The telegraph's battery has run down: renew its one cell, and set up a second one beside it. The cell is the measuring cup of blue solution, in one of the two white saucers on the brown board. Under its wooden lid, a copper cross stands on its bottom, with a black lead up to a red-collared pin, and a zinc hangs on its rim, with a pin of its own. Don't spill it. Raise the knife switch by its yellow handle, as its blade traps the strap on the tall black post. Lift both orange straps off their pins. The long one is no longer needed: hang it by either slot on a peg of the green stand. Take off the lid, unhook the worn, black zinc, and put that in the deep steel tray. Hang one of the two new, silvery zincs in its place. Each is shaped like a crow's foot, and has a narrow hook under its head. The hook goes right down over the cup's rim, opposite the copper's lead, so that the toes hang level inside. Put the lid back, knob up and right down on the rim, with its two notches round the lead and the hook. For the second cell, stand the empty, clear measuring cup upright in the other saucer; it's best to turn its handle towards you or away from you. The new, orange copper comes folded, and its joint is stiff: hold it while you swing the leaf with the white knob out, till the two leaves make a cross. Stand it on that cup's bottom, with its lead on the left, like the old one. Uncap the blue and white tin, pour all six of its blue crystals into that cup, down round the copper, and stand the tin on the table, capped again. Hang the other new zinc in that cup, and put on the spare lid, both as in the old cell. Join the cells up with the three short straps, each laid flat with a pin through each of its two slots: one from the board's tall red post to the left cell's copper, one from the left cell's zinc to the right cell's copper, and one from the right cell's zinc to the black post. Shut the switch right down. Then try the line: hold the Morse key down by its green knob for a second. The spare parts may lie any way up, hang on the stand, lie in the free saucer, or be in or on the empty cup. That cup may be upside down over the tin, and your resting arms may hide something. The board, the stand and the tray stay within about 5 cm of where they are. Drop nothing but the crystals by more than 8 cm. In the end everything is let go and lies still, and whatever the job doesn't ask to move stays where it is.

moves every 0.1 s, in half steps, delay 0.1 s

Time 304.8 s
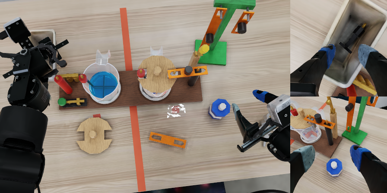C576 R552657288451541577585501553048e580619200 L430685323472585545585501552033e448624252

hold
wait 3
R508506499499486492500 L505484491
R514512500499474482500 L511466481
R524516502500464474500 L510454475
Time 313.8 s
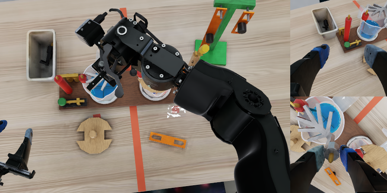C576 R481664307482598511566504575019e536614271 L432659273530540587595500468050e418609185

hold
R504516501500504500490
R506534501502510500490
R509548497500510498490
R507554495
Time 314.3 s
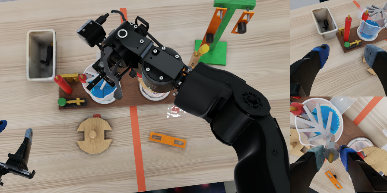C576 R482669307482597513570503572019e536616270 L432659273530540587595500468050e418609185

R503532496
R497514493
R498504498
hold
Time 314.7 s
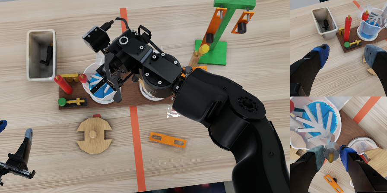C576 R482673307483598513570503571019e535617269 L432659273530540587595500468050e418609185

hold
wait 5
R498508498500498500490
R496518497498496498490
R497524495499498494490
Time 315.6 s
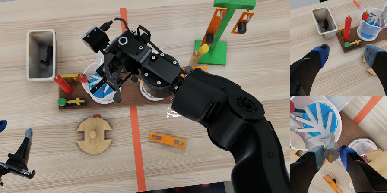C576 R482674307483598513569503572019e534618269 L432659273530540587595500468050e418609185

R498526498499500492490
R498518498
R500510498
R500504500500500500515
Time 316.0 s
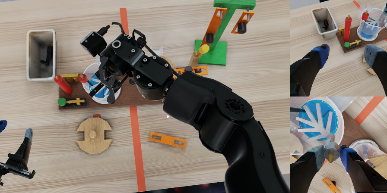C576 R481678307486598512569501572019e531618268 L432659273530540587595500468050e418609185

R500504498500500500515
R500502498500500500512
hold
hold
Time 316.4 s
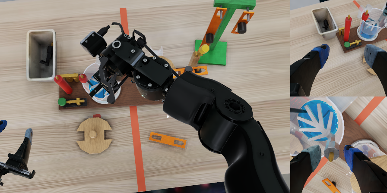C576 R481678307486598512569501572031e532618269 L432659273530540587595500468050e418609186

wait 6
R504482499 L512510498495504503500
R507462495500500498500 L525522498489508508500
R509446495 L543538497478516513500
R507436497 L555544498473522516500
R530452492511502510500 L567552500471528520492
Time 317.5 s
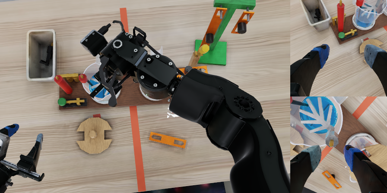C576 R484670305489599512569499572031e539617269 L439667271534556575591502458050e417611189

R550468490518504515500 L575556502468530521492
R588484479525508520500 L578552508469528519495
R603482474532510527500 L579548510471528518500
R620482468534510530519 L571540515478524513500
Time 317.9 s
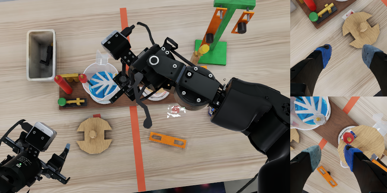C576 R495666303478594527573497569031e556618265 L451680268535578552581502442043e418618196

R625480467536510530519 L562538518480518509500
R631480466536512530511 L541532521489510504500
R631482464536512530500 L531524523
R633484464534512526500 L514514514
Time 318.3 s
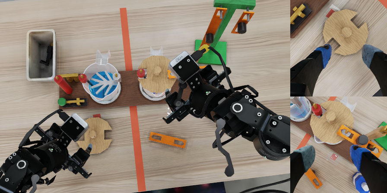C576 R523661296459571557579498561048e586609242 L460688270534586538574500433043e424628204

R631486462532512525500 L509504507
R616490468529510521500 L505498505
R606500472524510516500 L503500505
R578502478515508510500 L504500503
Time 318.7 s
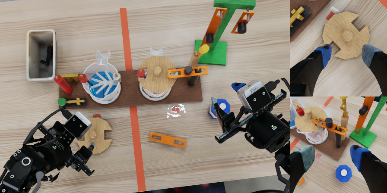C576 R545656291451545575583499555048e594592231 L461689271534586538574499433043e425630205

R559504483509506507500 L504500503
R531500495505502505500
R514504498
R504498503
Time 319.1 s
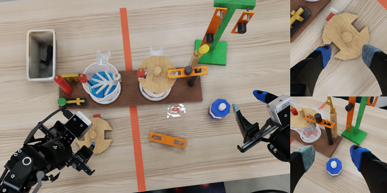C576 R552657288451541577585500553048e594589231 L462689271535586538574499433043e426630206

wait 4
L507518507498502502500
L516536515
L519538519
L520534517
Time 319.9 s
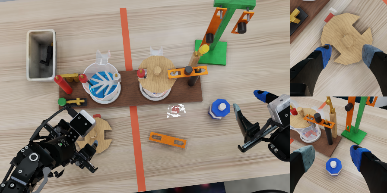C576 R552657288451541577585500553048e594589231 L464694273534587537574499432043e428633208

L512522512
L507512505
L501504504500500500460
L500502502500500500460
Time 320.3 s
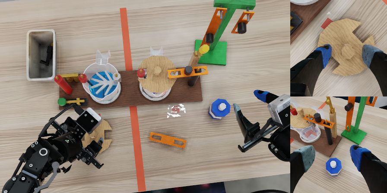C576 R552657288452541577585500553048e594589231 L465697275535586537574499432028e430635210

L500500500500500500473
L500500500500500500484
L500500500500500500484
L500500500500500500484
L500484500
L500466500
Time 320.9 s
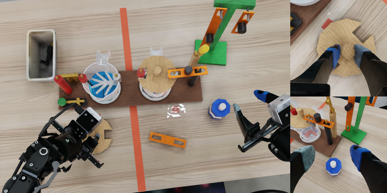C576 R552657288452541577585500553048e594589231 L465697275535587536573499432017e430634210

L502444498
L496432497
L502408486
L505386479
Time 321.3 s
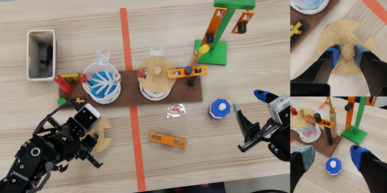C576 R552657288452541577585500553048e594589231 L466683274535587536574498432017e427631209

L511380483
L509386491
L513418534
L516444577506500501490
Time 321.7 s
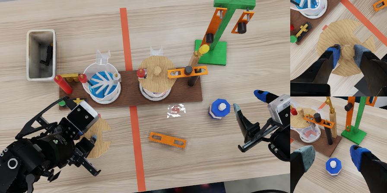C576 R552657288452541577585500553048e594589231 L468663272535587535573498432017e424628213

L518470616
L521482635505500497490
L514488632
L509486623
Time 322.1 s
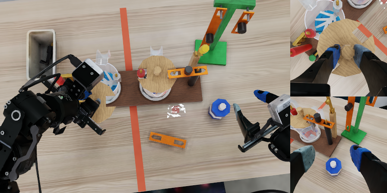C576 R552657288452541577585500553048e594589231 L471661292535587535574498432017e430631228

L503508583e523480562
L504526551e513488532
L499542518
L500544502
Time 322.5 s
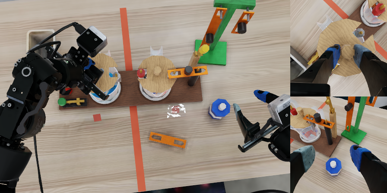C576 R552657288452541577585500553048e594589231 L471665307535586537574499433017e435628239

L503526496
L503514494
L502504498
hold
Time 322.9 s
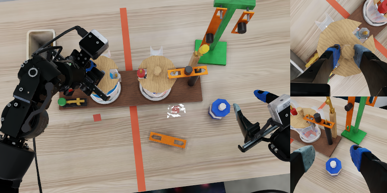C576 R552657288452541577585500553048e594589231 L471668307535586537574499433017e436629239

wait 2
L501514496
L499526492
L500530490
L499530494
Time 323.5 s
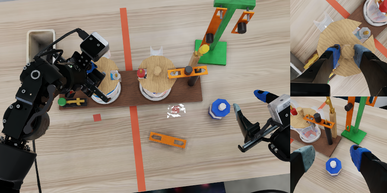C576 R552657288452541577585500553048e594589231 L471671307535586537574499432017e436630238

L500520498
L500512498
L502504498500500500517
L500502498500500502517
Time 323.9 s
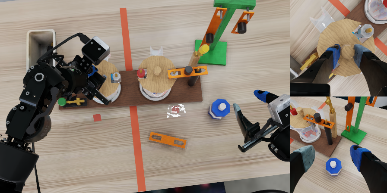C576 R552657288452541577585500553048e594589231 L471674307535586537574499432020e437630238

L500502498500500500513
hold
hold
hold
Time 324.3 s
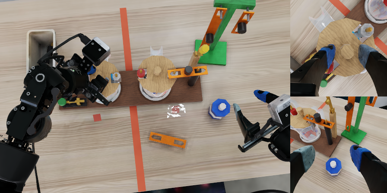C576 R552657288452541577585500553048e594589231 L471674306535586537574499432032e437630238

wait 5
R493514491500492498500 L495480495
R487528482498482498500 L488462488
R475550468496470497500 L478448484
R468568457495460495500 L473446482
R461582449495454495500 L460460471511490496500
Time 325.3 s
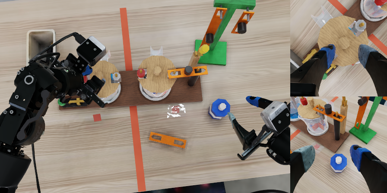C576 R548665282438544565571499570048e593596231 L469666303536586536573498432032e432629233

R460588447495450493500 L445474461520484491500
R458590447495448493500 L417492434526476486500
R457588449495448495500 L401494420533472481500
R462576460495458495500 L388504401533470481518
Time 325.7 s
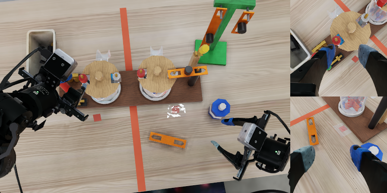C576 R540683270420549535539499592048e590609232 L456659295539569561583502445032e422625216

R464564468497466495500 L387508395531468481518
R466544485498480498500 L396508399529470480510
R466530497500492500500e476538498 L400504401531472483500
R480514501e487522492 L420504417523478485500
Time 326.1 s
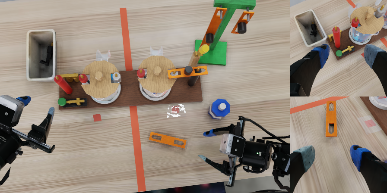C576 R533693265416551520523500597048e585618234 L440657282534547581592501460050e416613194

R491506503 L434510429514482490500
R500504500 L465518454501492496500
L491514480
L499504496
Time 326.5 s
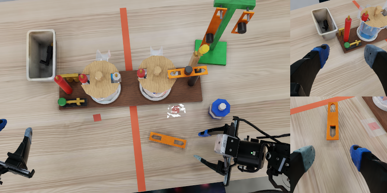C576 R532693266416550521524500597048e584620234 L432658273530540586594499467050e417607186

hold
hold
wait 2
R486510502498500498500 L517510497506504499500
R473518506 L534520491511510496500
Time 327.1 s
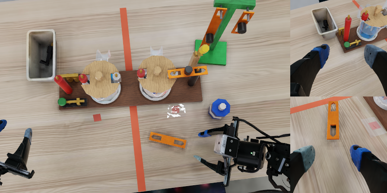C576 R532695266417553520524500597048e583622234 L433659273531539587594501466050e418609186

R462518508 L561538485516518490500
R464518511 L577548484522522489500
R472516508 L596558481527526484489
R479512507 L604562482531530483489
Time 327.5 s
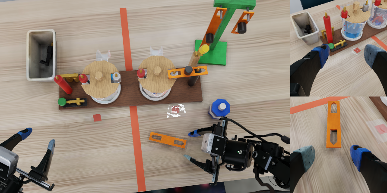C576 R525698267417552520524501597048e580625235 L448669268548524584587502450046e424620187

R489506506 L608564482531530483494
R493502505 L605562486531530483500
R497500506500500498460 L592554492527526484500
R497500504500500498460 L579546500522520489500
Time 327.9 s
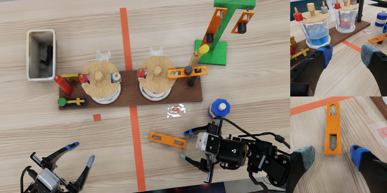C576 R524700267418553520524501597035e578626235 L469682262568501573573504432040e434634195

R497482504502500500465 L558524517515510494500
R497466504502500502479 L544508529507504497500
R496452501497500504479 L523496524
R496450501493502503479 L506496511
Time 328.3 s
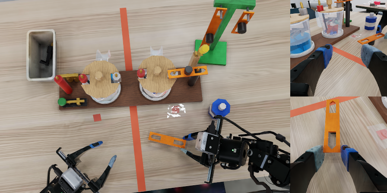C576 R524697267418554519524501597021e580624235 L477685264571494570570506429040e441640202

R482460501479512507490
R471472502462520508490
R464476500454524511490
R463476502454526511490
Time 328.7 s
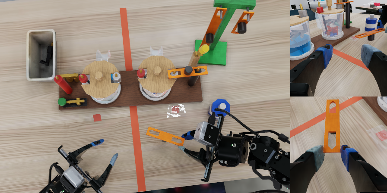C576 R520690268419556517537526589021e583621234 L478685265571494570570506429040e441640203

R462478500454526511490
R460478500451524513490
R459478502451524513490
R461478504454526511490
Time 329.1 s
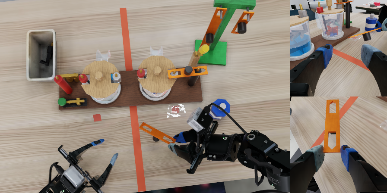C576 R514688268419557513550558564021e582622235 L478685265571494570570507429040e441640203

R461478506454526509490
R461478504452526509490
R461476506454526511490
R461478504454526511490
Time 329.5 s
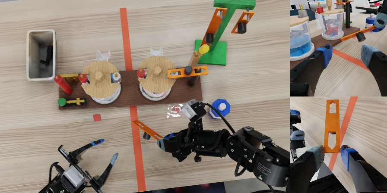C576 R508685269419558508557576530021e578626232 L478685265571494570570507429040e441640203

R461476506451532513490
R460474510451534513490
R460474508451532513490
R461476506451530513490
